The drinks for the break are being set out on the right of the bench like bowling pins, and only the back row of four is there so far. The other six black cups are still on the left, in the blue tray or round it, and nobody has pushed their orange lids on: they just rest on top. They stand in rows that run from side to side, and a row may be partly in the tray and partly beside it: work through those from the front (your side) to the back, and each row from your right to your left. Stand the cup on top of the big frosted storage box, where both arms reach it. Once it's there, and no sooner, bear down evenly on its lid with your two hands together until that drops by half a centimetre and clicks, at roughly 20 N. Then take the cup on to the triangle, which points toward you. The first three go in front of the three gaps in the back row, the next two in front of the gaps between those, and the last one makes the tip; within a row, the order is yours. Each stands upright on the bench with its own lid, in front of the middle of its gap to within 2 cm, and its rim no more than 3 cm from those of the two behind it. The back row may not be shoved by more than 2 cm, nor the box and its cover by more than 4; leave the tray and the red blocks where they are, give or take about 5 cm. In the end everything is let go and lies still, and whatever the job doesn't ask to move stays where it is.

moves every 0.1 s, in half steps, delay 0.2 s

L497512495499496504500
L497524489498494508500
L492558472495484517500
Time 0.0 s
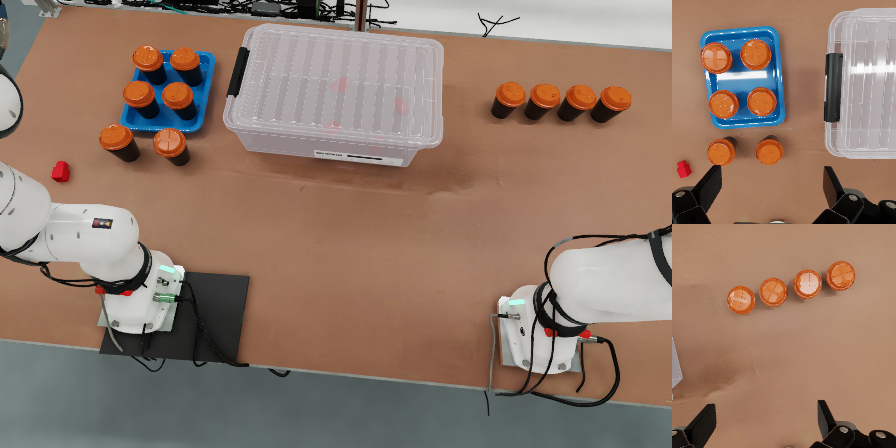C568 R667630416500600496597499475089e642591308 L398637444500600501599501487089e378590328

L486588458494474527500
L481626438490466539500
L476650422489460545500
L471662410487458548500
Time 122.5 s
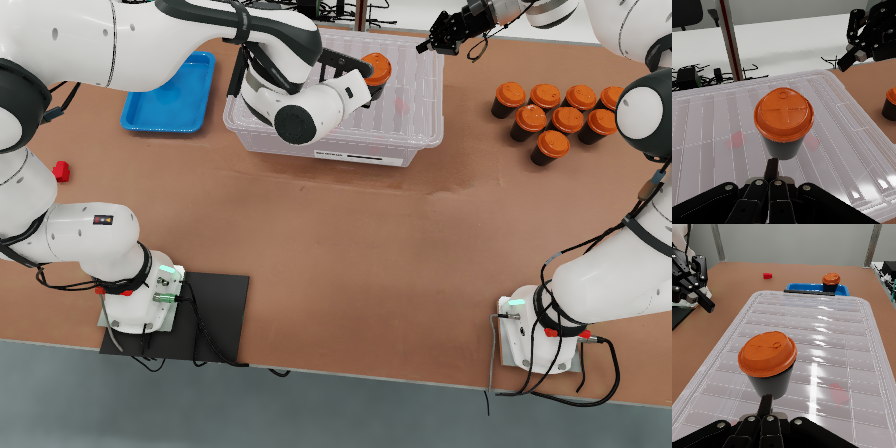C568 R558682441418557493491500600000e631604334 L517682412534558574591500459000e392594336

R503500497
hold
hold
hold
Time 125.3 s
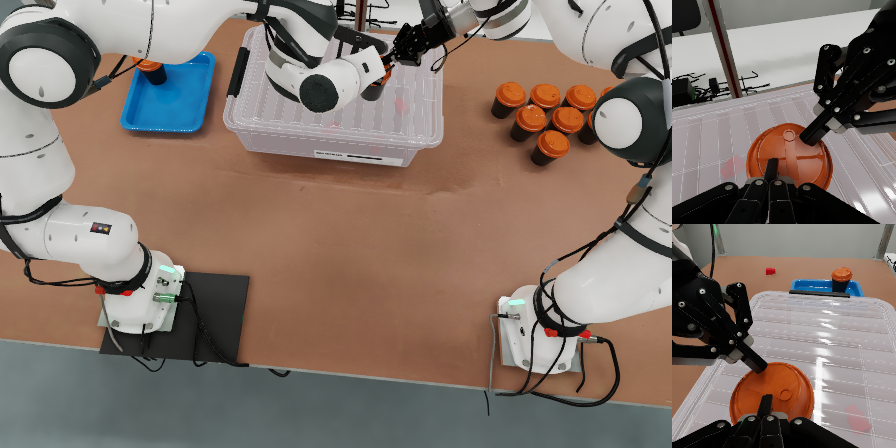C568 R536687437420560491490502599000e623606336 L525688434533558575591503458000e397606359

R487522515502502507500 L509518498498500493500
R488520513503502505500 L509518498498500493500
R491516510 L509520498498500493500
R494512505 L507520498
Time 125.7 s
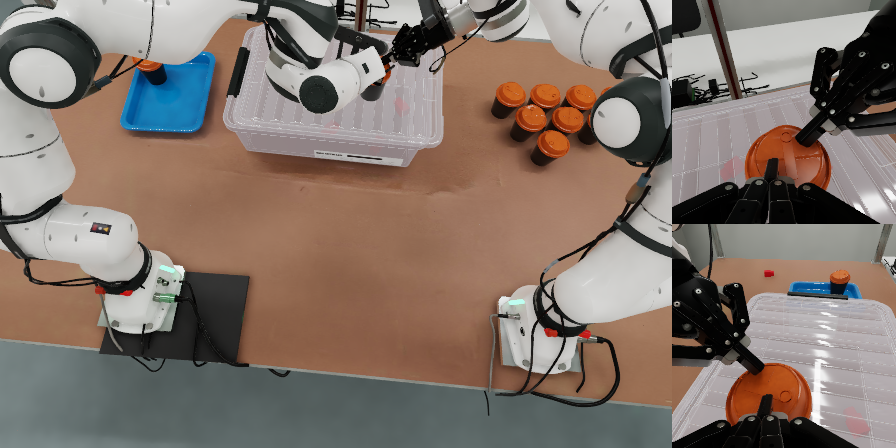C568 R535688437419558492490501600000e623606336 L525688434533557575591502458000e397606359

R497510503 L505520497
R498510501 L503514497
R498506501 L501506496
R498506499 L501508496
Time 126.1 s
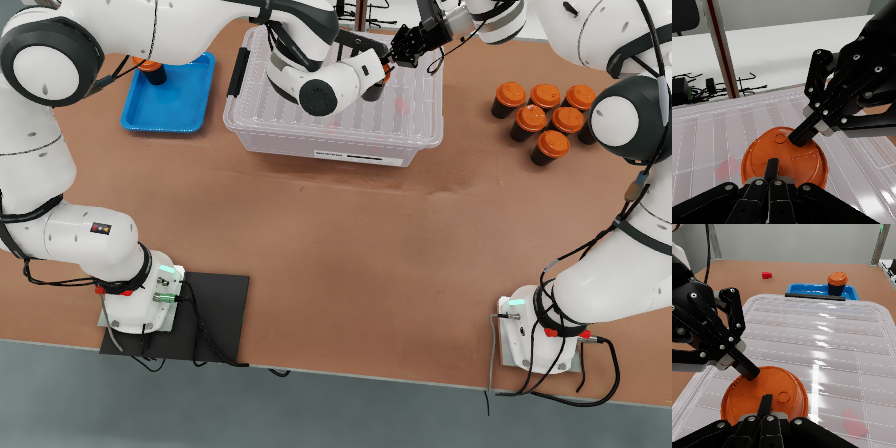C568 R534689438418557492491500600000e623607337 L526690434534557575591500459000e397607360

R498506499 L501508496
R500506500 L501506496
R500506500 L501506496
R500506500 L501506496
R500506500 L501506496
R500506500 L501506496
R500506500 L501506496
R500506500 L501506496
R500490500 L501492496
R500476500 L501478496
R500450500 L501454496
R501428498 L499430496
R518422497 L483422501498498501500
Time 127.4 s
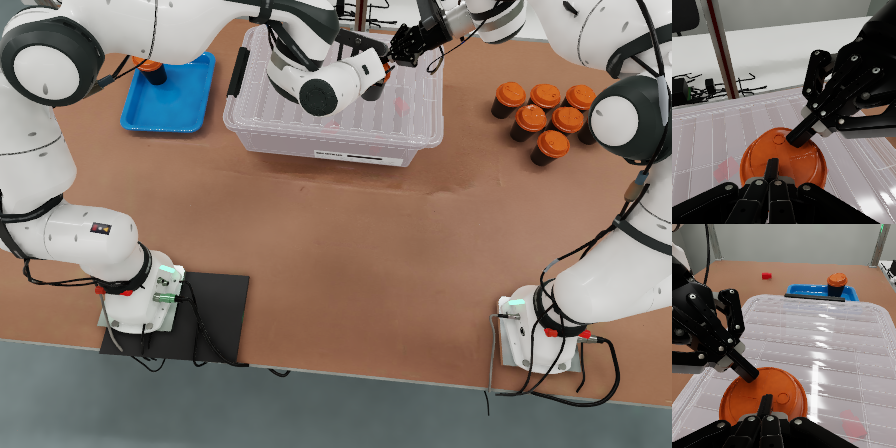C568 R534689439418557493491500600000e623607337 L526689434534556575591500459000e397607360

R536422490 L466418509499496504500
R560446483497500497540 L424434517503488505500
R576466477495500496540 L389448521505482506500
R579490474495500494540 L346460525505474506540
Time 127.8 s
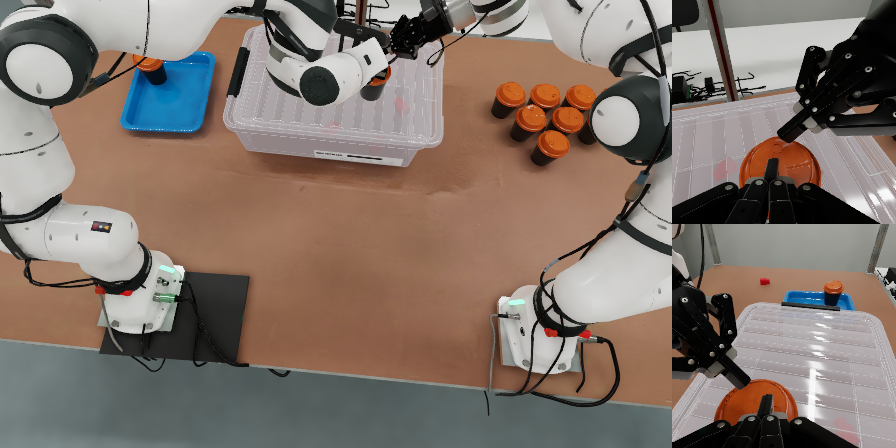C568 R534683441417556494491498600000e624607337 L526684435534558574592497460000e395606360

R574508470497498495540 L313470525505468506540
R562518469499498496540 L290472524506464506540
R550522467499496496540 L280474523506460506540
R542522471499498496536 L276474522508458507540
